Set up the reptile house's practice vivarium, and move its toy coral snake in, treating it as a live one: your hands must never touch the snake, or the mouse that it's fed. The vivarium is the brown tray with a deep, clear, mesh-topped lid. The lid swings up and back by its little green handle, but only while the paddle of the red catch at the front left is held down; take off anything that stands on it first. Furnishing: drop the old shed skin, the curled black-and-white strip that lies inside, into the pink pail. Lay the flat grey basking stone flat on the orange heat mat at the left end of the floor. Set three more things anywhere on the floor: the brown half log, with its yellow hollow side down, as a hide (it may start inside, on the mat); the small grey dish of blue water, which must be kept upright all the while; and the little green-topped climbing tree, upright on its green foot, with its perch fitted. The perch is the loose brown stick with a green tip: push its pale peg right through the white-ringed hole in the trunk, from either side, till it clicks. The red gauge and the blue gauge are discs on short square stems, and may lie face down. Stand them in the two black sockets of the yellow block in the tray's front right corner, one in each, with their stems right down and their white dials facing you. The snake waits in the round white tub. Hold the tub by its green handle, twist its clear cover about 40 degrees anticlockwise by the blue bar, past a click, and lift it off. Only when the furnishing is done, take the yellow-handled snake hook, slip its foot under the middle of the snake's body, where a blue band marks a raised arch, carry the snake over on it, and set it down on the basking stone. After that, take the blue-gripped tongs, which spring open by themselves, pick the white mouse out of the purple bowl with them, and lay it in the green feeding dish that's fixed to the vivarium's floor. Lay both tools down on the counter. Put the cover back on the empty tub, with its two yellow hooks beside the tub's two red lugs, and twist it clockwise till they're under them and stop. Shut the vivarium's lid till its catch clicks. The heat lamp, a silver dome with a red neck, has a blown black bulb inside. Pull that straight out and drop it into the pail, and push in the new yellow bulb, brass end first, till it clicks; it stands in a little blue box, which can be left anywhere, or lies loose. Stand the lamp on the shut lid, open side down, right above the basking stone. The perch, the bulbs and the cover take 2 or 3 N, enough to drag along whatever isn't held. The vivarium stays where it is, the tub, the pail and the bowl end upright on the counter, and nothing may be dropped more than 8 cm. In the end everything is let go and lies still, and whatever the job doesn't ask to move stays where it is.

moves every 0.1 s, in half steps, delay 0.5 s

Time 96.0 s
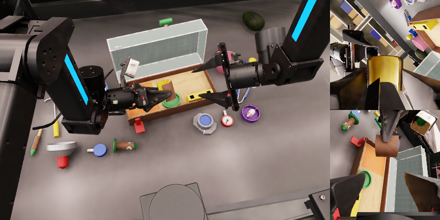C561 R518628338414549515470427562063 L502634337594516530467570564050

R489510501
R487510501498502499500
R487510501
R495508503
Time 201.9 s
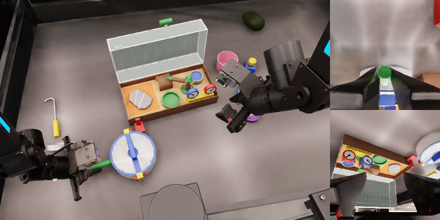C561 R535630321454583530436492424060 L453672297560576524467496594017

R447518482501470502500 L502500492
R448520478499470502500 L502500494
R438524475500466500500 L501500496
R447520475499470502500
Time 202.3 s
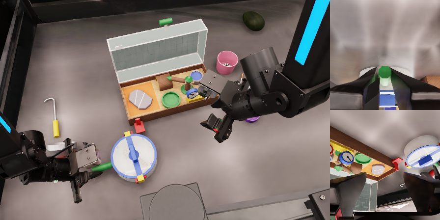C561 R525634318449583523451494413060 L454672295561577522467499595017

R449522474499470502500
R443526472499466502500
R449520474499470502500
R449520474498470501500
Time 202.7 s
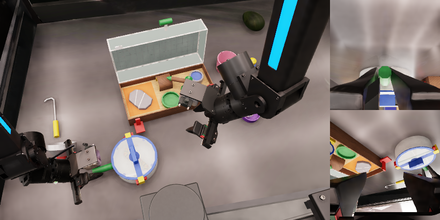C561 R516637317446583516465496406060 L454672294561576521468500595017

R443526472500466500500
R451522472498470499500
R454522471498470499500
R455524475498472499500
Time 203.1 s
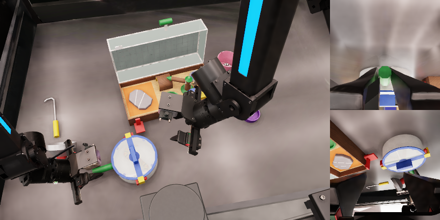C561 R504642313444583505487498401060 L455672294561576521468500595017

R454522471498472501500
R475514479496482501500
R480512482496484501500
R477512484496484501500
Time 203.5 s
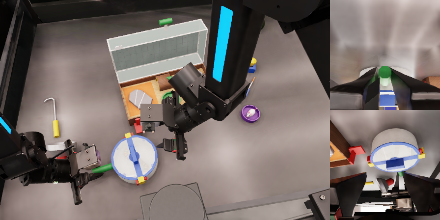C561 R494646310445583496506499400060 L455672294561576521468500595017

R476512481496484501500
R482510483496486501500
R486508484496488501500
R486508484496490501500
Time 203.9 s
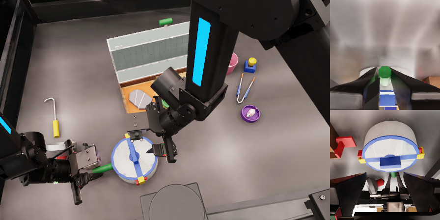C561 R487650307446584490519500402060 L455672294561576521467500595017

R486508484498490501500
R487508486496490501500
R489508487496490501500
R495504488496494501500
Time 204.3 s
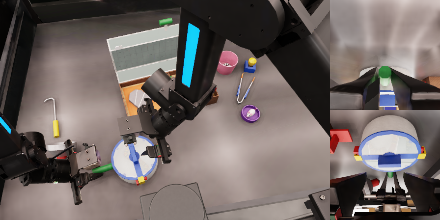C561 R483652306448584486527501404060 L455672294561576521467501595017

R499502487496496501500
R501502490
R500502492
R500502492
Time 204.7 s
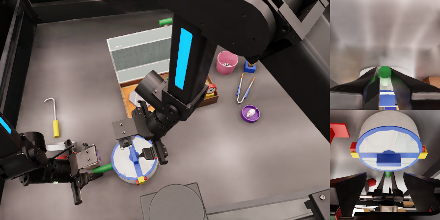C561 R480653305449584483532501405060 L455672294561576521467501595017

R500502492
R500502494
hold
hold
hold
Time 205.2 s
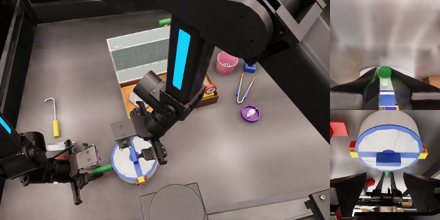C561 R480653304449584483534501406060 L455672294561576521467501595017

hold
R495524495
R489550487498502499500
R489552487
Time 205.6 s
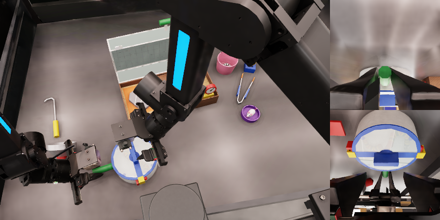C561 R480653303449584481534500406060 L455672294561576521467501595017

R487538494
R486522505
R491516504
R495508503
R499504504
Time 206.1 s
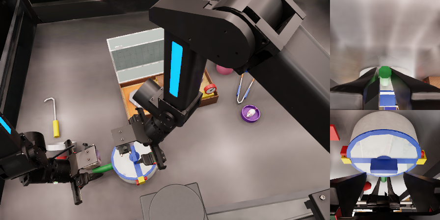C561 R479659301449584480535498406060 L455672294561576521467501595017

R499502504502504499460
R499502504502504499460
R499500502502502501460
R502500501502500501460
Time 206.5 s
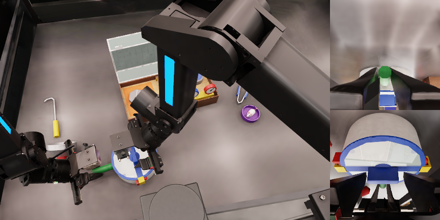C561 R477664301449583479535498406060 L455672294561576521467501595017

R502500501500500500460
R502502501501500498460
R502500501501488498490
R502500501502474499490
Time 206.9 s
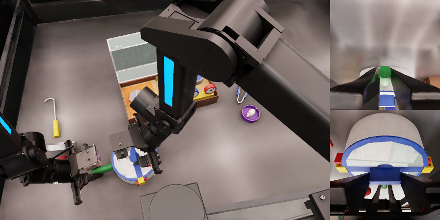C561 R477664301449584480534499406046 L455672294561577520468501595017

R502500499500464500490
R505502497499460502490
R505502495501458502490
R505500495502458501490
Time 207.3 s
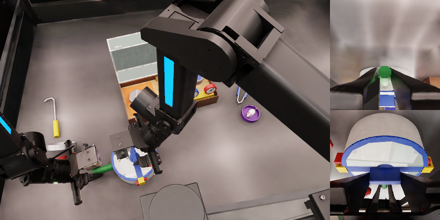C561 R477664301448583481534499406046 L455672294561577520468501595017

R505500495502458501490
R505500495500460500490
R505500497500460500490
R505500497500460500490
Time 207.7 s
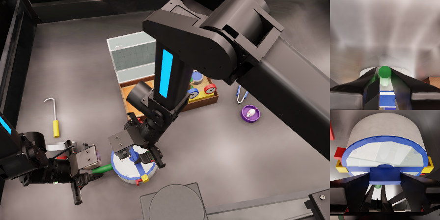C561 R477664301454584470552499415046 L455672294561577520467501594017

R505500495500460500490
R507500496501460502490
R507496496501466502490
R507492498500472500490
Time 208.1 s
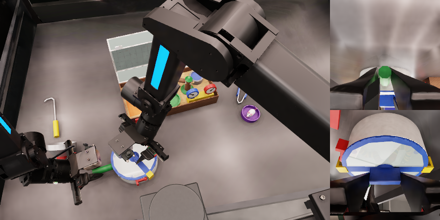C561 R477664301462584461571499430046 L455672294561577520467501594017

R505480497498484499490
R503468497498494499490
R501452496
R499442498
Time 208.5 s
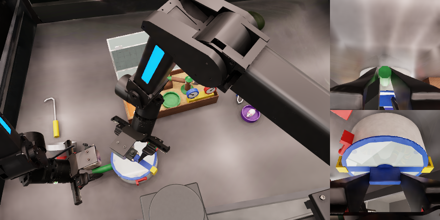C561 R477664301472584453585500448046 L454672294561577520467501594017

R499458498
R501480498
R503494497
R503494497
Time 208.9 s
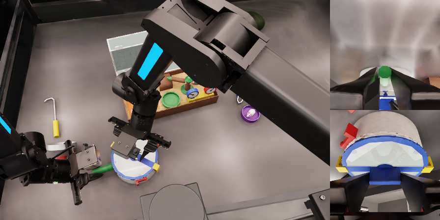C561 R478662301476584451590500456046 L455672294561577520467501595017

R501494498
R501494498
R501494498
R498494499
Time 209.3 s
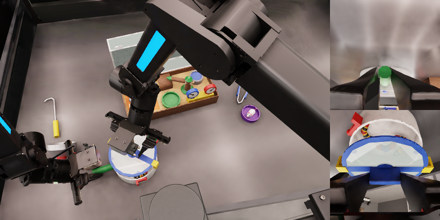C561 R478655301476584451590500456046 L455672294561577520467501595017

R498496501
hold
hold
hold
hold
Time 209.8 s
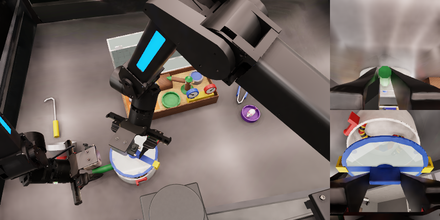C561 R478655301477584451590499456046 L455672294561577520467501595017

R525488509500502500490 L500500500500500500522
R552478516500506500490 L500500500500500500522
R568472524502508501490 L500500500500500500518
R542482520502506501490
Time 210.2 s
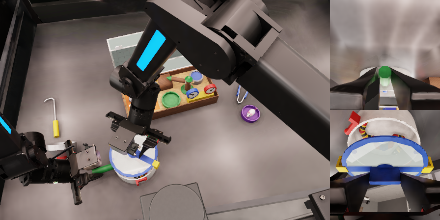C561 R478655301476584451590499456046 L455672294561577520467501595017

R541484517502504501490 L495486497
R554480514502504501490 L489474495
R570474523502508499490 L483464495
R544484520 L488476497
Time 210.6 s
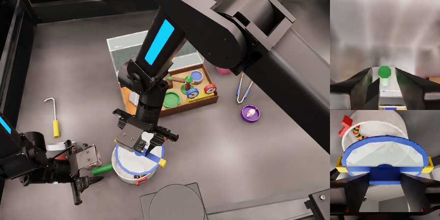C561 R484652302475583450589499454046 L455672294561577520467501595036

R543484516502502499490 L493468494500502500494
R556480515502504499490 L494452492498502499494
R573474522501508498490 L491438495500500500495
R552484516 L492460498
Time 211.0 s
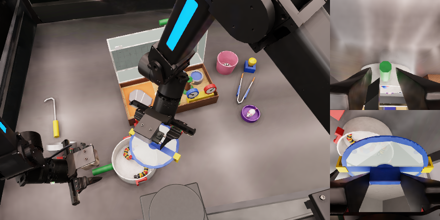C561 R494647305472583451586499450046 L453669294561577521467501594038

R549484511501502496490 L499486498481480493500
R559480512501504496490 L499498496464460488500
R575474520501506496490 L499498498455446484500
R552486514 L499500498468460489500
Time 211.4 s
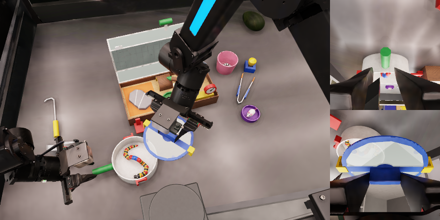C561 R503643309469583453584500446046 L452662293561576521467501594033

R550484507501502496490 L498500501468460489500
R560480510501504496490 L499500502462452486500
R576474518499508496490 L499500502455442484500
R553484512 L498500499470460490500
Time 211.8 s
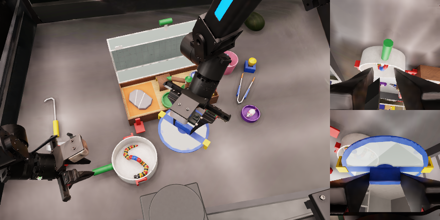C561 R511639312468583454582501443046 L451658293561576520458510590032

R551484503499502496490 L498500499468460489500
R560478508499502496490 L498500499462452486500
R576472516499506496490 L498500501455444484500
R554484508 L498502501470462488500
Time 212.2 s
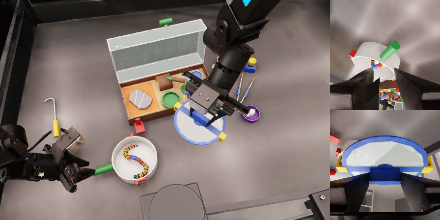C561 R523634316465583457579501438046 L451658293562576520434536566032

R550484505497502495490 L481490518487476503500
R560478510497504495490 L463476531496482515500
R576472516499506496490 L449468544498482524500
R552482508 L463482529499488518500
